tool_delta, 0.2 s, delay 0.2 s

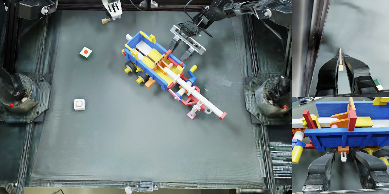R 105 923 499, -62 42 -66, -74 -1 68, 33. L -144 975 733, 0 100 -1, 36 -1 -93, 3. Camera 993, 0 93 35, 100 0 0

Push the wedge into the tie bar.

R500500500500500500499 L499500482500500500497
